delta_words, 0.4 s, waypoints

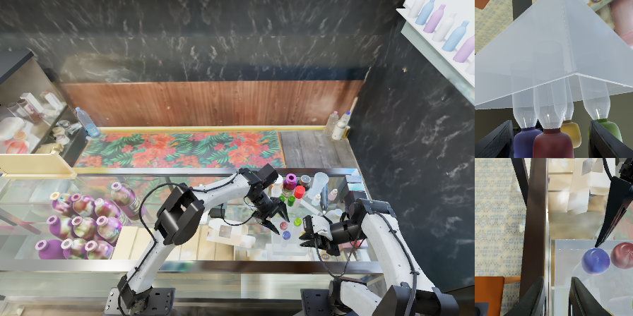R 196 717 249, -76 65 2, 2 0 100, 18. L 145 789 330, 61 63 -49, 69 -11 72, 55. Camera 859, -1 78 63, 100 1 0

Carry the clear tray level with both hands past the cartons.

R down 17 near 1 tipaway 0 close 1 L left 6 up 28 away 7 tipright 1 open 1
